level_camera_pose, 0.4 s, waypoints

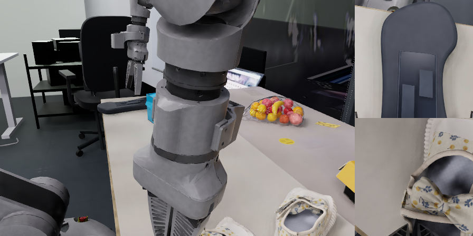R -8 299 293, -10 98 15, 78 17 -60, 3. L -174 277 1074, -13 99 -7, -45 0 89, 103. Camera 358, 0 35 94, 100 0 0
R498575323490598515578517440003 L456569518487599493455500589103

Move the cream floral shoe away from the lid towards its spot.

R498569323490598515578517440000 L456569519487599493455500589104
